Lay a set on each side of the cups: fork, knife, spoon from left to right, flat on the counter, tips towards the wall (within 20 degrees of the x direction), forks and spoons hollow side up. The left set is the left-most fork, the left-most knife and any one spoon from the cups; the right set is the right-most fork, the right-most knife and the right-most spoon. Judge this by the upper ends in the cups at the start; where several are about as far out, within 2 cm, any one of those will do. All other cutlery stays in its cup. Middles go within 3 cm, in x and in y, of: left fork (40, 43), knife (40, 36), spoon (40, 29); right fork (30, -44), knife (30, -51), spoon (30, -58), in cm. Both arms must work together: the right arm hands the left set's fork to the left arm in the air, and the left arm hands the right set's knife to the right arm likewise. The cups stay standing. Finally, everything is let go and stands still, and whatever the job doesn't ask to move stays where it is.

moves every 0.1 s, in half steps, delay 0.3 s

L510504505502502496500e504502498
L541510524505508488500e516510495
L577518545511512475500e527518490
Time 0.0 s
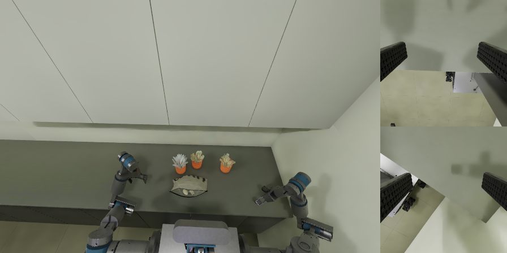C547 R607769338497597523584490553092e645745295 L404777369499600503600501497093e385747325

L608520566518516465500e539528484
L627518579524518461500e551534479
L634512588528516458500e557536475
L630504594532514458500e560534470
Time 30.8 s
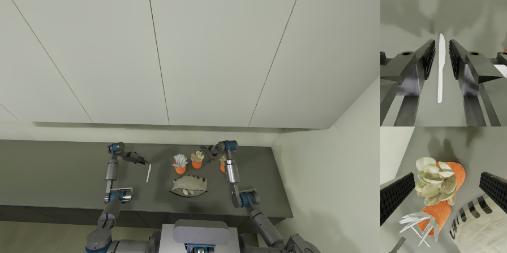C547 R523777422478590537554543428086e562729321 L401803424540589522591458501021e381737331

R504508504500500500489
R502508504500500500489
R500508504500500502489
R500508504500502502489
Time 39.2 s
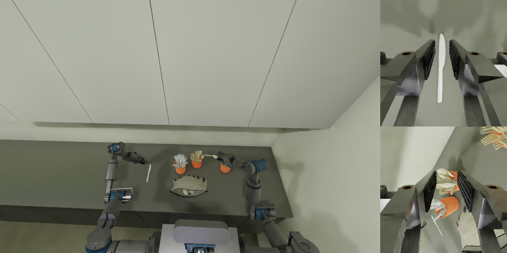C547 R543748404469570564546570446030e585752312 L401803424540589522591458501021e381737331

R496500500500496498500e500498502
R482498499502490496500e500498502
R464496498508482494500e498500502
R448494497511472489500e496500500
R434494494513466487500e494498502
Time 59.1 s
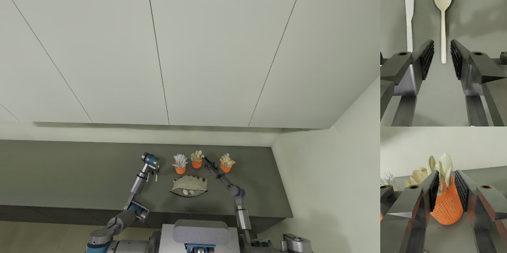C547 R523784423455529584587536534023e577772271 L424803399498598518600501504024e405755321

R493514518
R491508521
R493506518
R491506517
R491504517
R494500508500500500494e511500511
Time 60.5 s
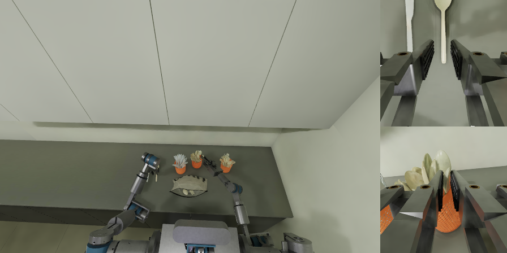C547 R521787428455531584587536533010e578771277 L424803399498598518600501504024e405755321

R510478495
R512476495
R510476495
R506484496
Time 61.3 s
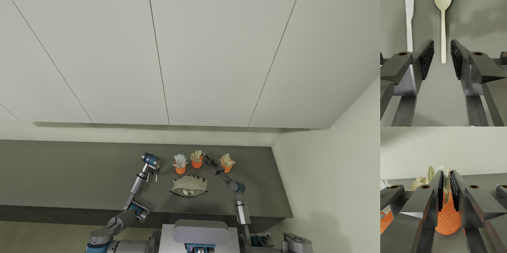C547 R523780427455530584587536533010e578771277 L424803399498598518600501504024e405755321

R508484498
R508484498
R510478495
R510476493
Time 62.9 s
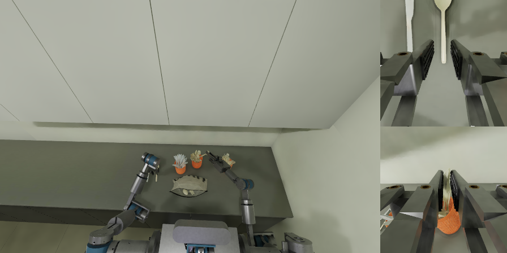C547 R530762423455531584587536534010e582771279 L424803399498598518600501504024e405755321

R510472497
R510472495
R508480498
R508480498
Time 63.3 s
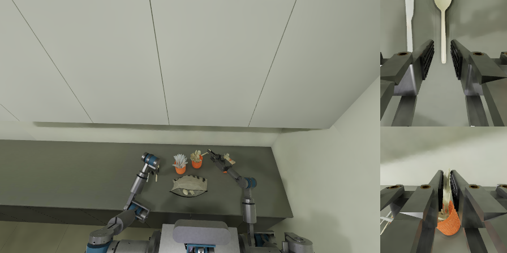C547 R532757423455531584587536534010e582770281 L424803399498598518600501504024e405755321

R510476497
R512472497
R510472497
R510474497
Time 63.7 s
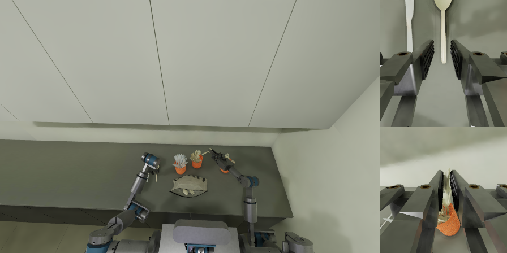C547 R534752422455531584587536534010e582770283 L424803399498598518600501504024e405755321

R510474497
R510474497
R508478498
R504490498
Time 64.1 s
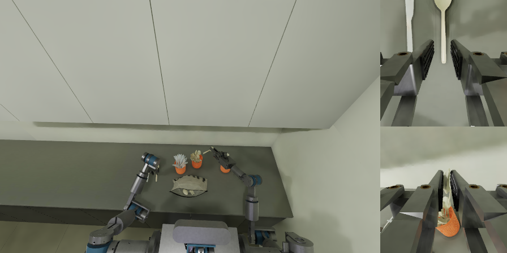C547 R536746421455531584587536534010e583769286 L424803399498598518600501504024e405755321

hold
hold
hold
R511494511500502496500e501492516
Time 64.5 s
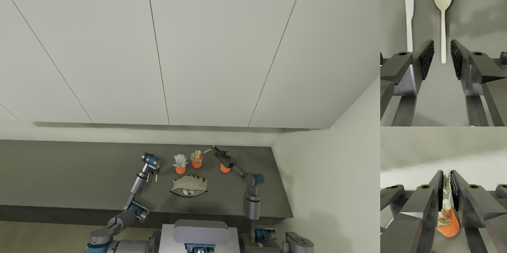C547 R537743421455531584587536534010e584767288 L424803399498598518600501504024e405755321

R540478538495504486500e505472558
R578454561493508476500e510442602
R602424568490510475500e513416623
R604410558489512477500e513400621
R588412537489512483500e512404597
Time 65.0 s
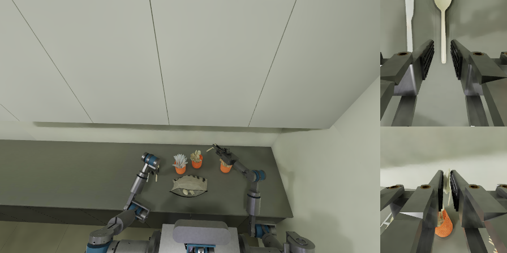C547 R543740426459536584590530531010e584763296 L424803399498598518600501504024e405755321

R557438517491506490500e508434560
R522472507e503472524
R504492502
hold
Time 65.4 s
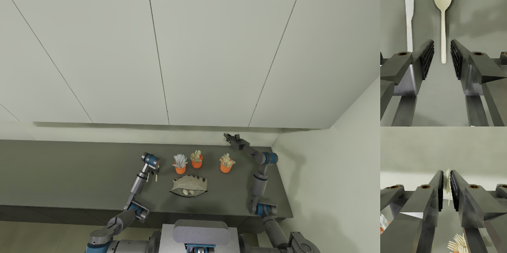C547 R562724436471548583596519522010e587746317 L424803399498598518600501504024e405755321

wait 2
R524516499498504496500e502504498
R586558493487510487500e510506495
R659612474471518480500e520504497
R713654441456522475500e530506494
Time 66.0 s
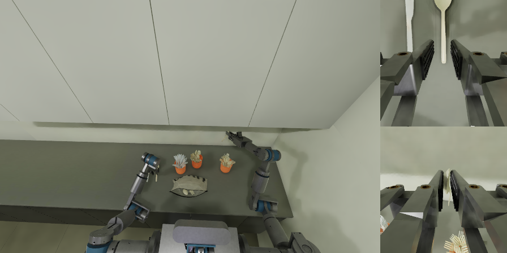C547 R565722436473549583596518521010e588743320 L424803399498598518600501504024e405755321

R732678396444522475500e536508494
R720678355437520484500e540508492
R684662329438516494500e540508492
R636632328444512499500e535508490
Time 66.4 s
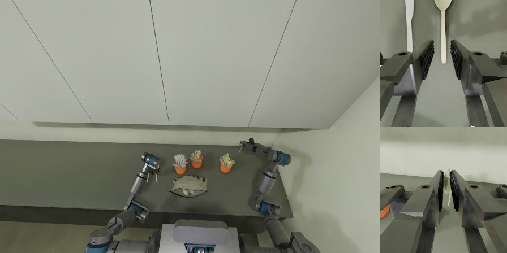C547 R601748427492571570600504507010e592744319 L424803399498598518600501504024e405755321

R589594354456508505500e527506490
R547552409474506506500e516504495
R516520465490504503500e506502498
R504504494
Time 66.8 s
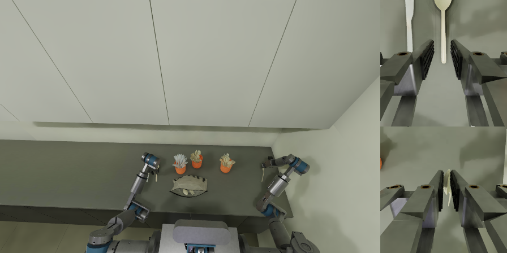C547 R636780393502594534600499497010e599746317 L424803399498598518600501504024e405755321

hold
hold
hold
R498512502500498500506
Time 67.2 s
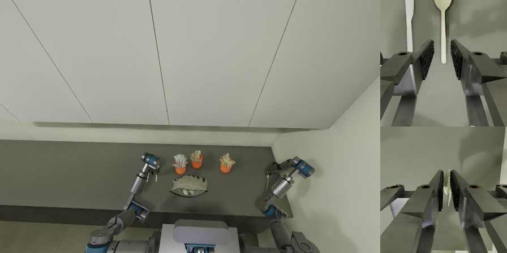C547 R641784385501596526600501494010e601746316 L424803399498598518600501504024e405755321

R498524506
R500524506
R501518514
R501516522
R499514524
R499514524
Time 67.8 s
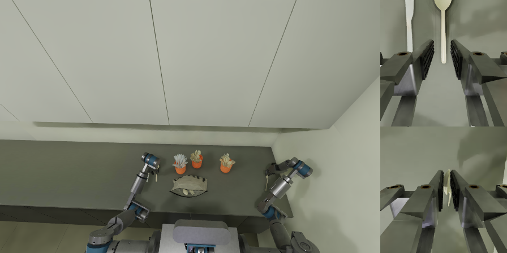C547 R640788386501597526600500496010e601747315 L424803399498598518600501504024e405755321

R501514524498500500500
R501514524
R501514524
R501508516
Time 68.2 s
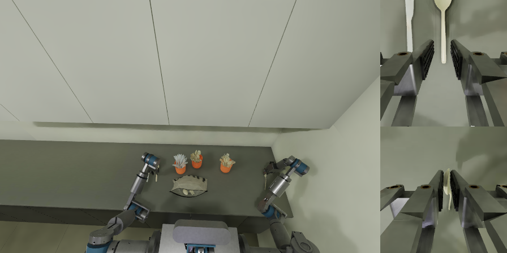C547 R640792391500597525600501496010e601746316 L424803399498598518600501504024e405755321

R499510514498500494500
R495516518497500490500
R493518520499500488500
R493518520499500488500
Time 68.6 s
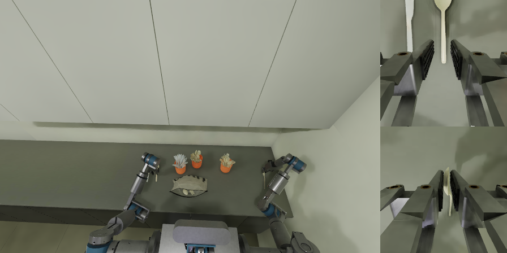C547 R640795395501597524600500496009e600745318 L424803399498598518600501504024e405755321

R493518520497500488500
R493518520497500488500
R495510514500500492500
R497514512499500490500
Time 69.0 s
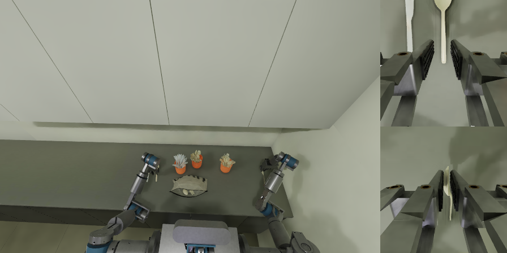C547 R639798400509597523600492495009e597745318 L424803399498598518600501504024e405755321

R497520514499500484500
R497520514497500484500
R497520514497500484500
R497522516499500482500
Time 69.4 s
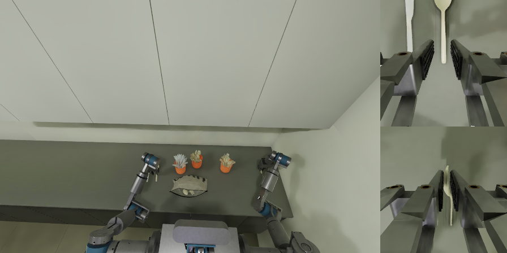C547 R638801403518596523598483495009e594745318 L424803399498598518600501504024e405755321

R495522514499498482500
R501522512497498480500
R505524510497500478500
R504520508499500480500
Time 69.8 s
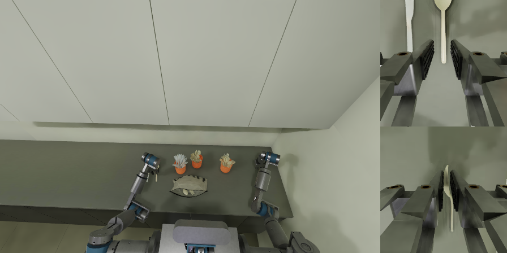C547 R637806406530593521596471495009e591746317 L424803399498598518600501504024e405755321

R504520508499500480500
R505524510497500478500
R502522508497500482500
R504508504500500492514
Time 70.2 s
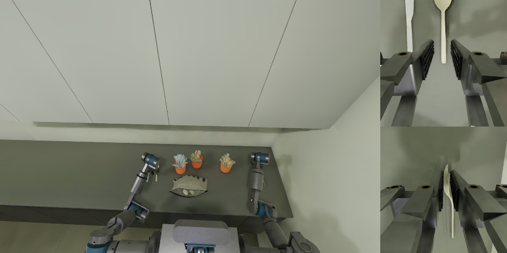C547 R638811408543588520590457495009e588747316 L424803399498598518600501504024e405755321

R506498502500500498507
R504498500
hold
R494496500500500500505
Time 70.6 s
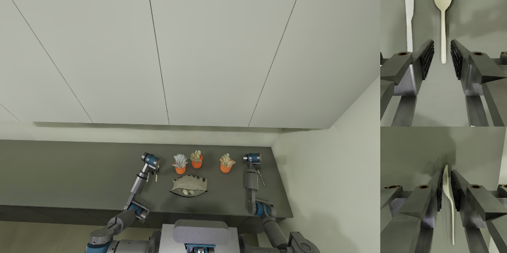C547 R639814409552583518585448496014e586747316 L424803399498598518600501504024e405755321

R488492501500500500505
R486490501
R486490501
R486490501
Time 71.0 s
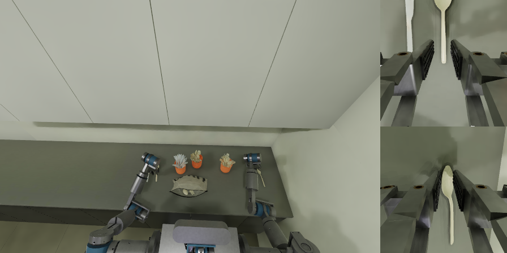C547 R638814409552584518585448496019e586747316 L424803399498598518600501504024e405755321

R486490501
R488484501500500500515
R490476501500500500515
R494482500500500500510
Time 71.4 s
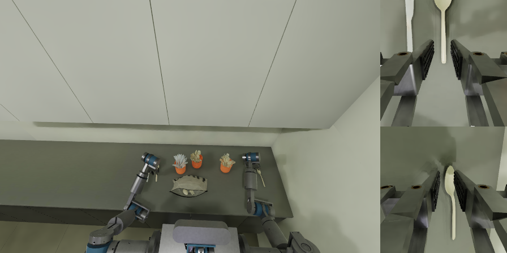C547 R636812409552584518585448496020e584746316 L424803399498598518600501504024e405755321

R492484498
R490478497
R490474497
R488474497
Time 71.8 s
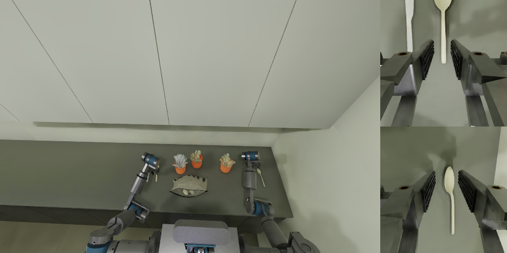C547 R634808409552584518585448496034e583745317 L424803399498598518600501504024e405755321

R488474497
R492480496e504502500
R496490498e508504500
hold
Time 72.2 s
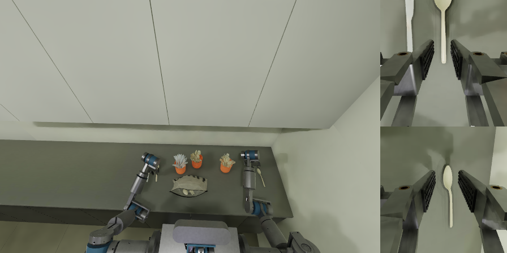C547 R631803408552584518585448496034e582745317 L424803399498598518600501504024e405755321

hold
hold
hold
R500502500498498502500e502500500
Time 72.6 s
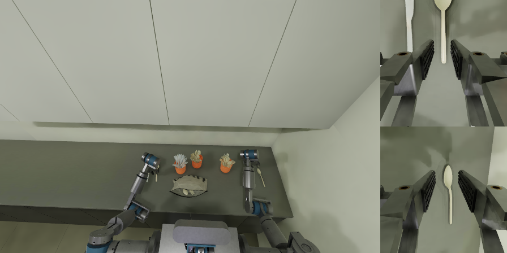C547 R630801408552584518585448497034e582745317 L424803399498598518600501504024e405755321

R496510496494494506500e506496504
R492522492489488513500e514492507
R483532491481482519500e523486515
R475534489479478525500e529480520
R467530490480472531500e533478520
R457524493480468537500e537474522
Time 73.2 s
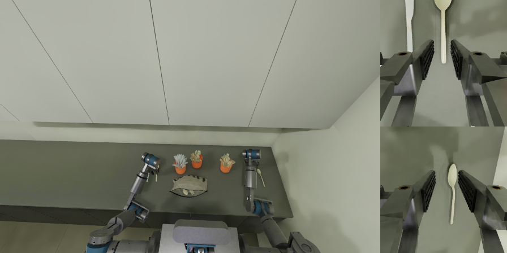C547 R628804407545588516588454506034e584744318 L424803399498598518600501504024e405755321

R448512495484464541500e541468524
R438498500491458545500e543470519
R430482504495456548500e545466519
R428464510503456548500e547464519
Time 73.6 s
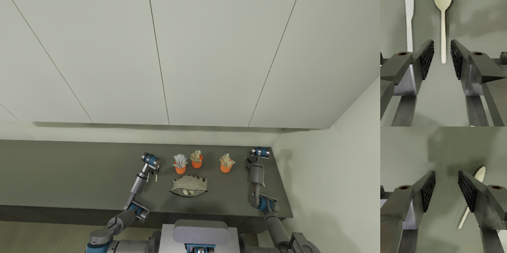C547 R620810405519598509592479533034e591739322 L424803399498598518600501504024e405755321

R429446516511456547500e545466515
R431434516515456547500e543466513
R437422518521460543500e541466512
R445416519524466539500e536474506
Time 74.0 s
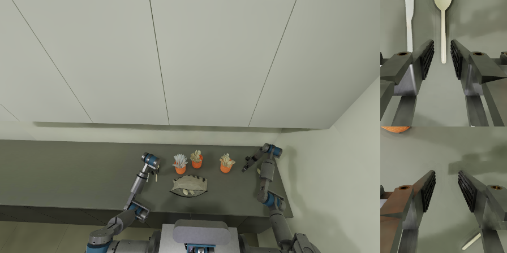C547 R605805406482598508577509563034e600732326 L424803399498598518600501504024e405755321

R455420517524470533500e532474506
R467428512522476527500e526476504
R477444509517482519500e520482503
R488466507511490511500e514486503
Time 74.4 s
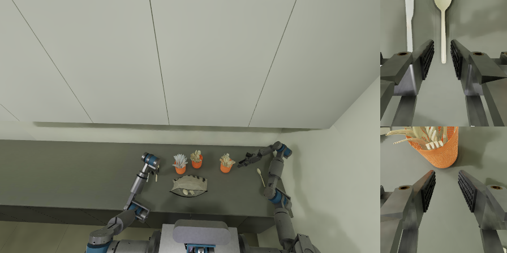C547 R592789409451586512551517584034e608727328 L424803399498598518600501504024e405755321

R496486502504496506500e506492502
R498496500
hold
hold
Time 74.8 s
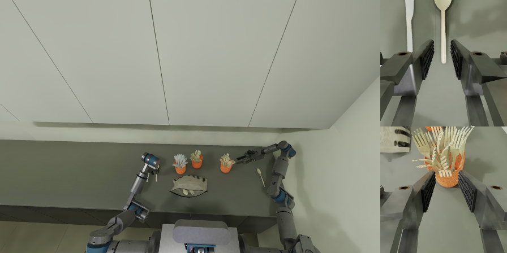C547 R588780411439578515540514591034e612724329 L424803399498598518600501504024e405755321

hold
R492508500502498500500
R484516501504496500500
R482520501506496500500
R486516499
